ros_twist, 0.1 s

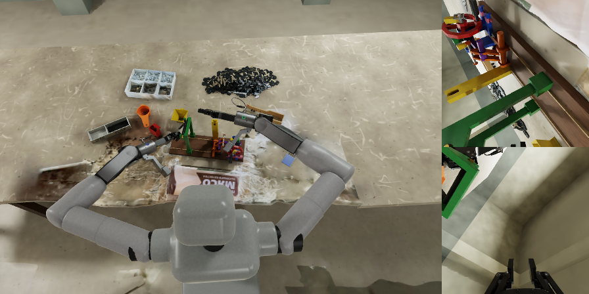R 506 33 308, 29 96 7, -61 13 78, 20. L 528 161 98, 59 -73 -35, 9 49 -87, 6. Camera -122 -22 1145, 48 -1 -88, -5 -100 -1

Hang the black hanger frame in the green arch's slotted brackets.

right_twist: {linear: {x: 0.000, y: 0.000, z: 0.000}, angular: {x: 0.00, y: 0.00, z: 0.00}}
right_gripper: {position: 0.021}
left_twist: {linear: {x: -0.003, y: -0.025, z: -0.007}, angular: {x: -0.33, y: 0.05, z: -0.04}}
left_gripper: {position: 0.000}
